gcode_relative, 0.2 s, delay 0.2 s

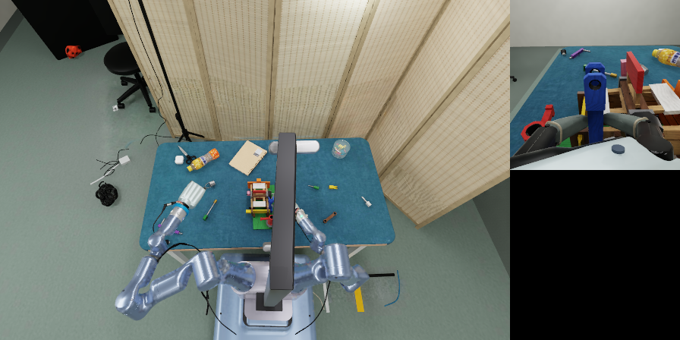R 378 -30 122, -2 96 -26, 100 2 -1, 15, tips -6 77 131, -4 117 139, -12 86 85, -30 86 81, -49 91 78. L 351 317 270, 33 5 -94, 82 -51 26, 22, tips -8 72 134, -6 119 141, 5 86 85, 23 87 81, 41 93 78. Camera -154 43 1403, 49 1 -87, -1 -100 -1

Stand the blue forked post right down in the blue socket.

T1 G91 G1 X0.2 Y-0.2 Z-1.3 A0.0 B0.5 C0.0 S27.1
T1 M100 (thumb) 0.0 -2.3 0.7
T1 M100 (index) -0.1 2.0 0.8
T2 G91 G1 X0.0 Y0.0 Z0.0 A0.0 B0.0 C0.0 S27.1
